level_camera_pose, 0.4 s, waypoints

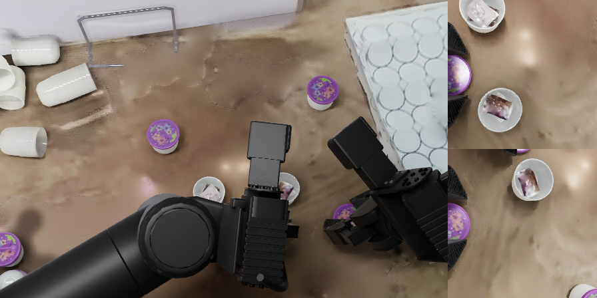R 179 809 237, -21 94 26, 77 0 63, 46. L 44 810 226, 3 94 33, 99 1 -12, 47. Camera 828, 0 92 39, 100 0 0
R545702309479594526577500563046 L511703307503594533599501488047

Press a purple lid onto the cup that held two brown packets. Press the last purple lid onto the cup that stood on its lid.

R533686315478594526577500564040 L498687306510594533596500471040
